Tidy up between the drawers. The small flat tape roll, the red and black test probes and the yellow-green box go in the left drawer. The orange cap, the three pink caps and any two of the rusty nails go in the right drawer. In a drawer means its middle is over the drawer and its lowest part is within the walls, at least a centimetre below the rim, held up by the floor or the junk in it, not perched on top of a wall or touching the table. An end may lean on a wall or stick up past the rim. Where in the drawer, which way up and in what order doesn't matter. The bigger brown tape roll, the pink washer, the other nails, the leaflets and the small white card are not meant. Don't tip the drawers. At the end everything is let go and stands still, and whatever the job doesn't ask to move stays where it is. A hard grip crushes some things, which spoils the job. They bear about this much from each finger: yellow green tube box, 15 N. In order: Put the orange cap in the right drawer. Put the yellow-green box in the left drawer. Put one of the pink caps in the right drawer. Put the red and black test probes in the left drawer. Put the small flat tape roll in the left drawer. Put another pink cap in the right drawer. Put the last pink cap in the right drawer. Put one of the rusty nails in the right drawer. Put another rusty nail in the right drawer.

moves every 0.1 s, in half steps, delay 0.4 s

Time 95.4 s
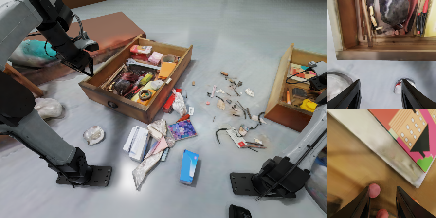C553 R697629379538585537590456508034 L422582363499598519589509456052

R498496501
R500496500
R500496500
hold
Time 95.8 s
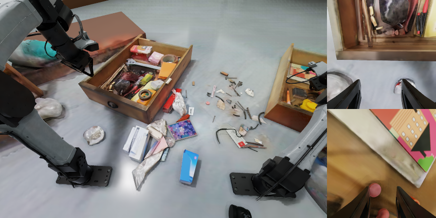C553 R697629379538585536590457508034 L422582363499598519589509456052

R499496503
R501496502
R498472501
R498448501
R469420497504506505500
R439412492505510513500
R402426485501516525500
R380436489503518529500
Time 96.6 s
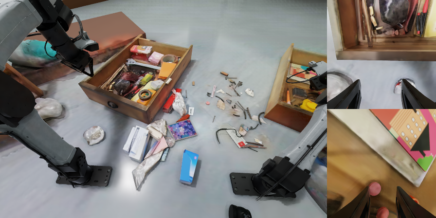C553 R697627379538585537590457508034 L422582363499598519589509456052

R377466493499518530500
R384490490497520531500
R403500489497520529500
R408510485497520529500
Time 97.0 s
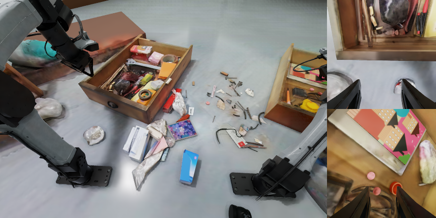C553 R691608378538584539591458502034 L422582363499598519589509456052

R407508483496520527500
R404504486498520527500
R401504490499520524500
R400510492499520524500
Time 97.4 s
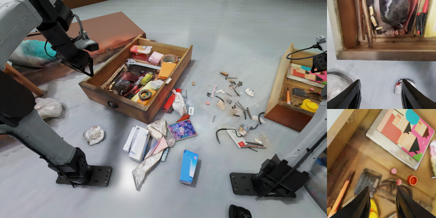C553 R674600378532587538595468495034 L422582363499598519589509456052

R401516490497520525500
R404522491496520523500
R405528488496520523500
R405530488494520524500
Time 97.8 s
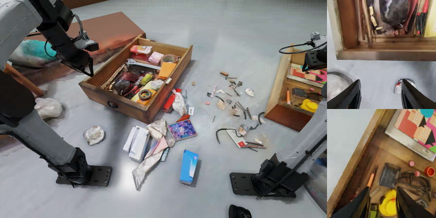C553 R660597376526590536597477488034 L422582363499598519589509456052

R406532490494522524500
R408534491495522521500
R407538487494522522500
R408540489494522522500
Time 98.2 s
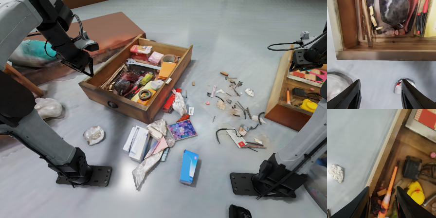C553 R644596374520592534597486481034 L422582363499598519589509456052

R411538492495522519500
R411540492495522519500
R411544492495522519500
R412544496494524517500
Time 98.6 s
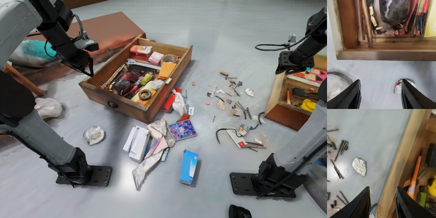C553 R630599373514594531596494473034 L422582363499598519589509456052

R414544495494524517500
R414546495493524516500
R413548493491524516500
R415548493491524514500
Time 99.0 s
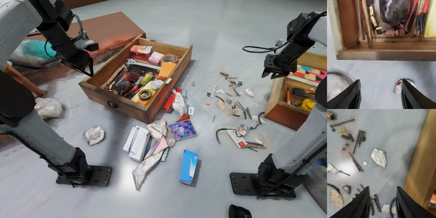C553 R615602371509596527594501466034 L422582363499598519589509456052

R415548493491524514500
R415550491490524513500
R416552490490526513500
R416552490487526511500
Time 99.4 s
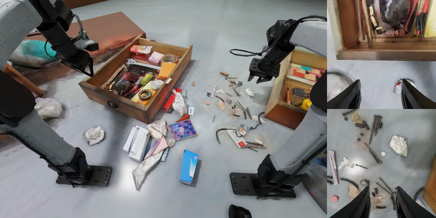C553 R601607370505597524591506458034 L422582363499598519589509456052

R416554488487526511500
R418558487485526510500
R417568486482526509500
R419574485480524508500
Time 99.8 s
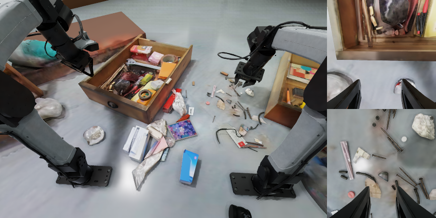C553 R587611369501598521586509451034 L422582363499598519589509456052

R427578484479524506500
R447570485480520504500
R457562485481518501500
R464558486483514500500
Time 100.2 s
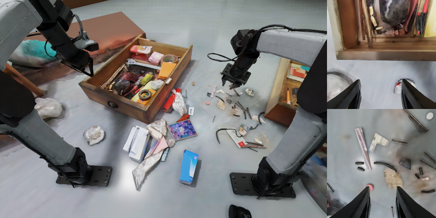C553 R574613369498598519581513443034 L422582363499598519589509456052

R465556488485512500500
R468550489487510499500
R473548491487508499500
R478546494486506497500
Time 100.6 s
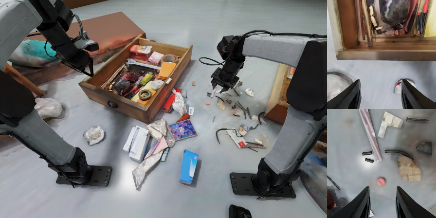C553 R564618367497599515576512437034 L422582363499598519589509456052

R481546495486506497500
R482544492488506496500
R481542490488504496500
R486542491488504496500
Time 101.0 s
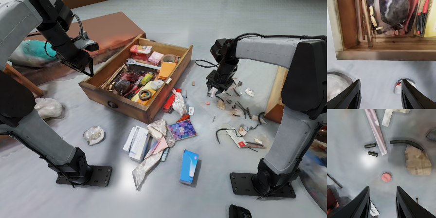C553 R560620366496599513574511434034 L422582363499598519589509456052

R492542490488504496500
R497540493488504496500
R499538492488502496500
R499538492488502496500
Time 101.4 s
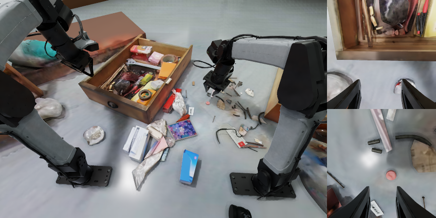C553 R557621367496599512573511433034 L422582363499598519589509456052

R497538493490502495500
R497532493490500497500
R498518494
R501506497
